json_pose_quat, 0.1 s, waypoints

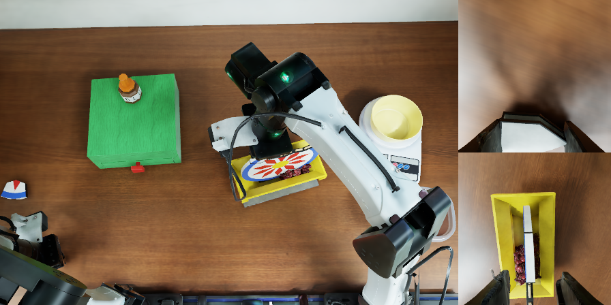R 299 -10 219, 1 12 -99, 97 24 4, 30. L 107 451 14, 0 -2 -100, 37 -93 1, 45. Camera 28 40 906, 35 1 -94, -1 -100 -1
{"right": {"position": [0.299, -0.010, 0.219], "rotation": [0.032, -0.615, -0.786, -0.051], "gripper": 0.030}, "left": {"position": [0.107, 0.451, 0.014], "rotation": [0.008, 0.982, 0.187, -0.003], "gripper": 0.045}}

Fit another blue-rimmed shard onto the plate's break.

{"right": {"position": [0.281, 0.021, 0.207], "rotation": [0.104, -0.774, -0.620, -0.068]}, "left": {"rotation": [0.004, 0.982, 0.186, -0.008], "gripper": 0.038}}
